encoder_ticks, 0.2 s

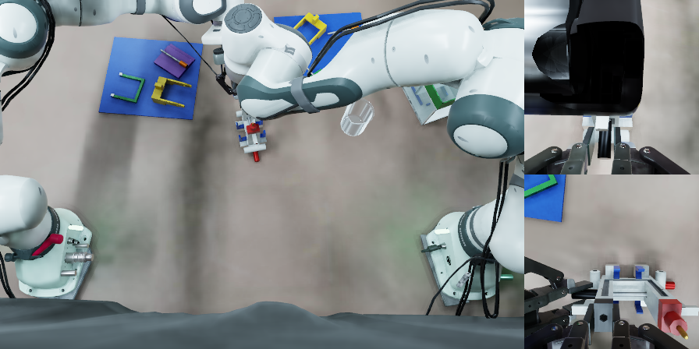R joints 52 29 9 -103 -5 132 139, 329 35 125, 0 1 -100, -98 -22 0, 21. L joints 3 71 -61 -84 21 103 111, 364 42 66, -68 -15 -72, -23 97 1, 24. Camera -172 1 1146, 29 0 -96, 1 -100 1
2634,2377,2151,873,1987,3546,3628,21,2078,2861,1355,1091,2290,3224,3315,24

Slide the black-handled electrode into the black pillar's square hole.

2633,2381,2148,878,1985,3543,3628,0,2078,2864,1357,1101,2291,3220,3319,24
